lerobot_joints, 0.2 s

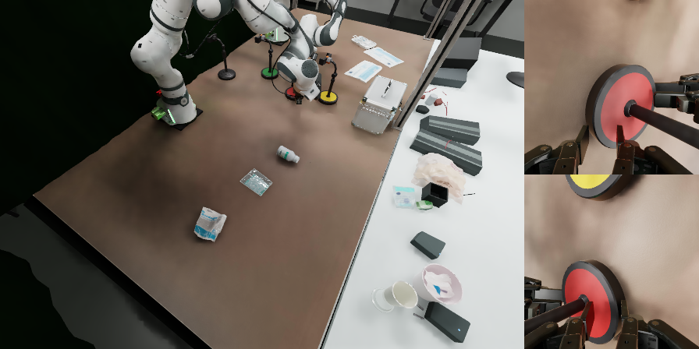R joints 16 38 19 -111 44 140 -35, 443 -85 31, -30 53 -80, 40 -69 -61, 33. L joints 15 67 -58 -118 116 163 -143, 377 2 34, 15 -62 -77, 29 -72 63, 33. Camera 816 -1084 765, -29 49 -82, 85 52 1
{"right_j1.pos": 16.5, "right_j2.pos": 37.7, "right_j3.pos": 19.0, "right_j4.pos": -111.0, "right_j5.pos": 44.1, "right_j6.pos": 140.1, "right_j7.pos": -35.1, "right_grip.pos": 37, "left_j1.pos": 15.4, "left_j2.pos": 67.1, "left_j3.pos": -58.2, "left_j4.pos": -117.9, "left_j5.pos": 116.1, "left_j6.pos": 162.9, "left_j7.pos": -142.6, "left_grip.pos": 38}

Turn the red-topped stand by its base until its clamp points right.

{"right_j1.pos": 16.9, "right_j2.pos": 38.7, "right_j3.pos": 19.5, "right_j4.pos": -109.9, "right_j5.pos": 44.0, "right_j6.pos": 138.6, "right_j7.pos": -34.4, "right_grip.pos": 37, "left_j1.pos": 14.9, "left_j2.pos": 68.3, "left_j3.pos": -58.4, "left_j4.pos": -117.2, "left_j5.pos": 118.7, "left_j6.pos": 161.8, "left_j7.pos": -144.5, "left_grip.pos": 37}
